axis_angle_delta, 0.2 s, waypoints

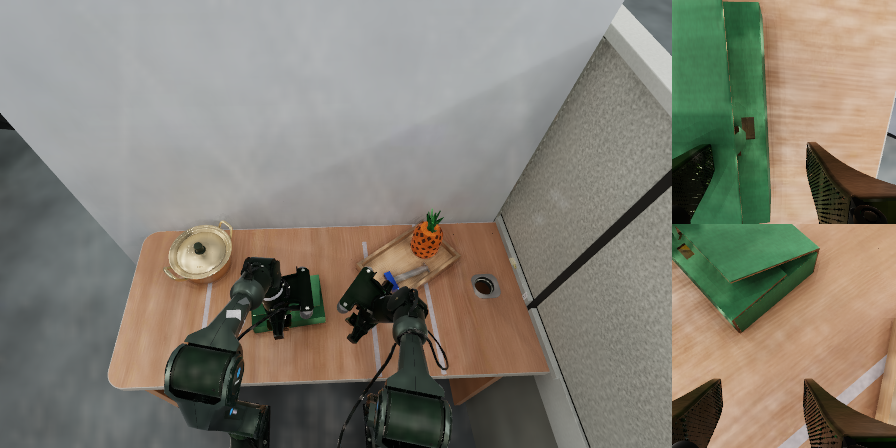R 232 -98 92, 29 41 -86, 82 -58 -1, 49. L 232 81 85, -4 -9 -100, -99 -12 5, 60. Camera -122 -37 1001, 56 -2 -83, -3 -100 0

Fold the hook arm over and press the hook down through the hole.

right position: 0.0 0.0 0.0; rotation: -0.74 -0.52 0.41 0.1; gripper: 5.0
left position: 0.0 0.0 0.0; rotation: 0.21 -0.72 -0.66 0.2; gripper: 6.0
